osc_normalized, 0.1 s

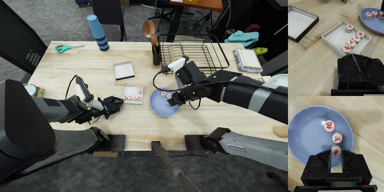R 216 -105 37, 20 14 -97, 57 -82 0, 24. L 206 180 31, 52 -77 -37, -79 -60 13, 0. Camera 21 65 525, 40 -1 -92, 0 -100 2

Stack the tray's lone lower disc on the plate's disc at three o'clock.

[0.000, 0.000, 0.000, 0.000, 0.000, 0.000, 0.64, -0.004, 0.000, 0.000, 0.000, 0.000, 0.000, 1.00]
